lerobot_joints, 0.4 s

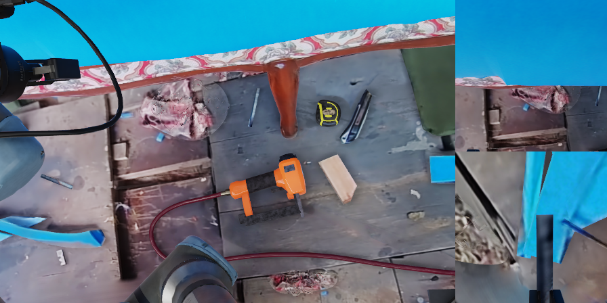R joints -120 -110 -140 -13 78 -98, 259 -668 178, 2 -22 -98, 92 -38 10, 9. L joints -46 -55 -109 -85 71 39, 381 365 654, 49 0 -87, 1 -100 0, 87. Camera -1 -11 1228, 37 16 -92, -2 -98 -18
{"right_j1.pos": -119.9, "right_j2.pos": -109.5, "right_j3.pos": -140.5, "right_j4.pos": -13.3, "right_j5.pos": 77.9, "right_j6.pos": -97.6, "right_grip.pos": 10, "left_j1.pos": -45.9, "left_j2.pos": -54.6, "left_j3.pos": -109.2, "left_j4.pos": -84.8, "left_j5.pos": 71.5, "left_j6.pos": 39.4, "left_grip.pos": 99}

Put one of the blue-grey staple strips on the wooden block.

{"right_j1.pos": -101.7, "right_j2.pos": -115.4, "right_j3.pos": -139.0, "right_j4.pos": -10.0, "right_j5.pos": 80.1, "right_j6.pos": -111.5, "right_grip.pos": 0, "left_j1.pos": -45.9, "left_j2.pos": -54.6, "left_j3.pos": -109.2, "left_j4.pos": -84.8, "left_j5.pos": 71.5, "left_j6.pos": 39.4, "left_grip.pos": 99}
